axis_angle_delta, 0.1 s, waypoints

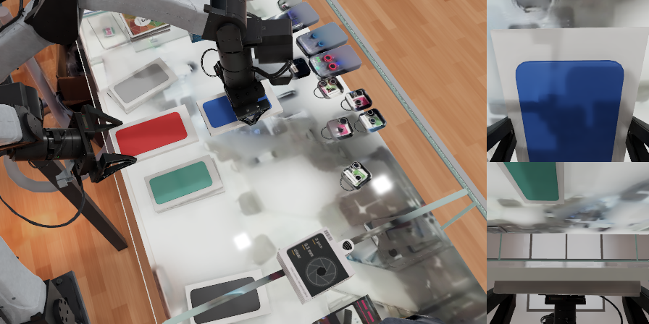R 202 48 174, 84 -5 -55, 5 100 -1, 90. L 459 26 171, 11 0 -99, -9 -100 -1, 90. Camera 227 -425 874, 21 41 -89, 89 -46 0

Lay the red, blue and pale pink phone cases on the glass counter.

right position: -0.1 -0.6 -0.5; rotation: -0.84 0.54 0.07 1.0; gripper: 7.5
left position: -0.1 0.3 -0.3; rotation: -0.30 -0.64 0.71 0.3; gripper: 7.5
